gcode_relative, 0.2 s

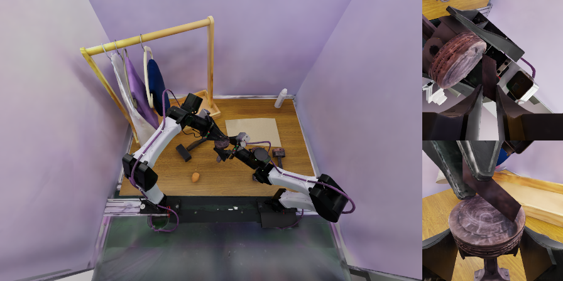R 251 -9 240, 58 80 13, 81 -59 -2, 71. L 244 -13 311, -8 -83 -55, 44 -52 73, 16. Camera -143 40 976, 49 0 -87, -1 -100 0

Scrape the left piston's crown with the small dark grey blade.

T1 G91 G1 X-0.5 Y-0.3 Z1.0 A0.0 B-0.3 C0.1 S30.2
T2 G91 G1 X-0.5 Y3.2 Z11.9 A-0.1 B-0.2 C0.0 S0.0
